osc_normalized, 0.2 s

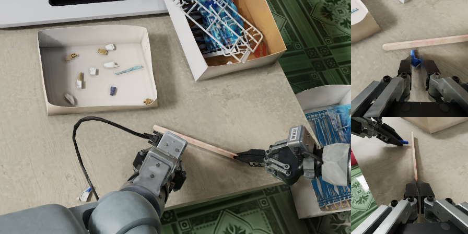R 416 -174 14, 35 79 -50, 91 -41 0, 3. L 437 -46 13, 70 -45 -56, -53 -84 0, 14. Camera 3 199 855, 50 -26 -83, -13 -97 22

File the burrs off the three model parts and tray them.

[0.000, 0.000, 0.000, 0.000, 0.000, 0.000, 1.00, 0.028, -0.018, -0.006, 0.000, 0.000, 0.000, 1.00]
